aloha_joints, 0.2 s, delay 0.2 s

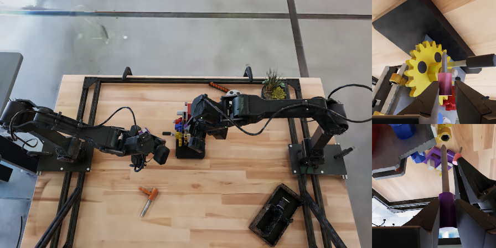R joints -2 102 95 -45 8 -171, 44 14 233, 16 60 -79, -97 25 -1, 11. L joints -7 80 41 -14 -26 126, 35 111 113, 37 -60 -71, 63 72 -29, 10. Camera -300 14 1030, 41 1 -91, 1 -100 0
[-0.120, 1.389, 0.722, -0.236, -0.456, 2.206, 0.13, -0.033, 1.777, 1.656, -0.789, 0.148, -2.979, 0.14]

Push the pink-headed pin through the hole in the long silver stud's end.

[-0.129, 1.515, 0.742, -0.033, -0.726, 2.514, 0.00, -0.033, 1.777, 1.656, -0.789, 0.148, -2.979, 0.00]
